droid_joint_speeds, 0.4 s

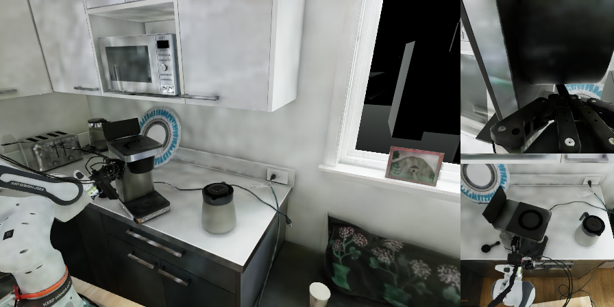R joints -42 -51 87 -164 -117 121 98, 477 111 267, 92 -18 35, 34 -8 -94, 0. Camera -283 -719 693, 86 36 -37, 38 -93 -1

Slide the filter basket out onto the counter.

[0.04, -0.04, -0.02, -0.05, 0.10, 0.02, -0.05, 1.00]
